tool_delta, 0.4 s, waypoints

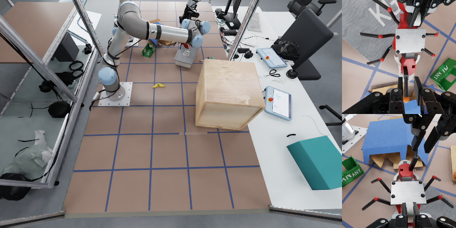R 133 791 1197, -38 70 61, 88 6 48, 11. L 114 746 1292, -32 94 -12, -82 -34 -45, 20. Camera 993, 2 87 49, 100 -2 0

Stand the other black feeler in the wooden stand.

R500500500500500500489 L499500515500500500499
